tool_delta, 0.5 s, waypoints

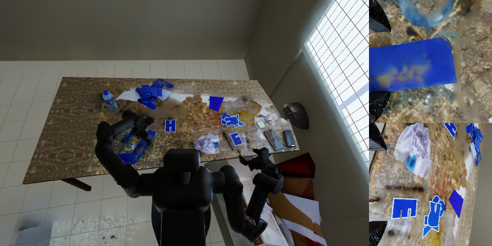R 438 1219 471, -35 60 72, 91 2 42, 105. L -291 1386 622, 0 100 0, 82 -1 -58, 92. Camera 1384, 2 87 50, 100 -2 0

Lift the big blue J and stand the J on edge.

L501501450499500500489
